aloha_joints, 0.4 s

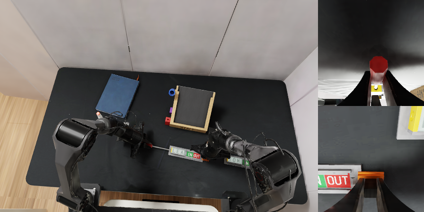R joints 28 102 -39 2 36 36, 202 -188 22, -9 1 -100, -17 -99 0, 13. L joints -21 117 -45 -72 40 -36, 241 73 21, -10 -62 -78, 99 -16 -1, 14. Camera -15 18 1012, 41 2 -91, 5 -100 1
[-0.358, 2.037, -0.785, -1.262, 0.700, -0.637, 0.14, 0.487, 1.776, -0.686, 0.041, 0.635, 0.623, 0.13]

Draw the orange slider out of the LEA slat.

[-0.358, 2.037, -0.791, -1.262, 0.700, -0.646, 0.00, 0.487, 1.776, -0.686, 0.041, 0.635, 0.623, 0.00]
